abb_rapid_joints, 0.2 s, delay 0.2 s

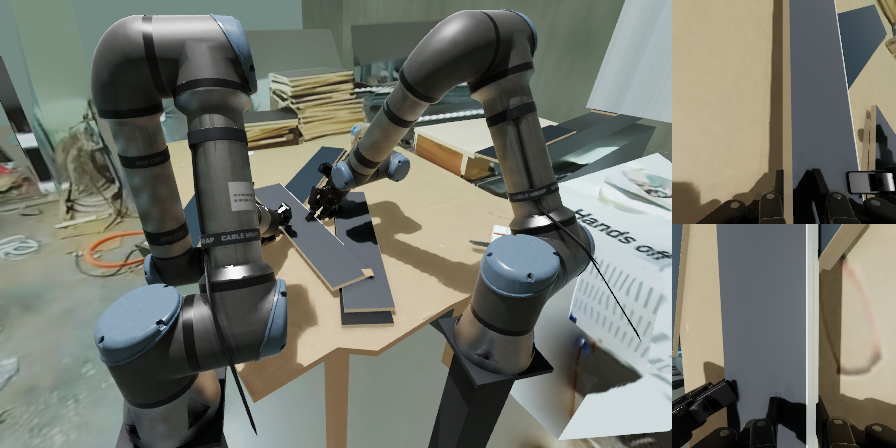R joints -66 -122 -110 -31 135 8, 512 -19 29, -22 67 -71, 21 -67 -71, 29. L joints -87 -124 -148 48 63 -40, 477 69 32, 66 -43 -61, 22 -67 71, 25. Camera -401 111 584, 83 -18 -53, -22 -98 0
T_ROB_R: MoveAbsJ [-66.0,-122.4,-110.5,-31.3,134.7,8.2], vmax, fine, tool0;
T_ROB_R: g_MoveTo 29.4;
T_ROB_L: MoveAbsJ [-87.5,-124.1,-147.8,48.4,63.0,-40.3], vmax, fine, tool0;
T_ROB_L: g_MoveTo 25.1;

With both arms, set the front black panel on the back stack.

T_ROB_R: MoveAbsJ [-66.0,-119.5,-109.9,-34.5,134.9,8.3], vmax, fine, tool0;
T_ROB_R: g_MoveTo 0.1;
T_ROB_L: MoveAbsJ [-87.3,-117.9,-148.5,42.6,62.8,-40.4], vmax, fine, tool0;
T_ROB_L: g_MoveTo 0.1;
